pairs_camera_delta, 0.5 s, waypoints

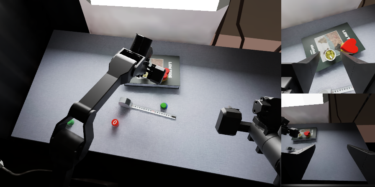R 284 50 488, 11 -39 91, 99 14 -6, 86. L 18 -106 757, 26 -12 96, 89 41 -19, 52. Camera 745, 0 -43 -90

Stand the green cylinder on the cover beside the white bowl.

R: position x=+0 y=+0 z=+0 rotation rx=+0.0 ry=+0.1 rz=+0.0 | L: position x=-13 y=+0 z=-17 rotation rx=-0.3 ry=-0.8 rz=-1.2 grip=+1
